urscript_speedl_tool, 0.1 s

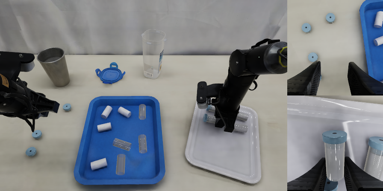R 232 485 351, -1 100 -1, 22 1 98, 22. L -249 355 286, 2 91 41, 99 4 -14, 36. Camera 506, 0 73 68, 100 -1 0

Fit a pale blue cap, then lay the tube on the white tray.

speedl(in_tool([0.000, 0.000, 0.000, 0.00, 0.00, 0.00]), a=5) # right
rq_move(255) # right
speedl(in_tool([0.000, 0.000, 0.000, 0.00, 0.00, 0.00]), a=5) # left
rq_move(162) # left
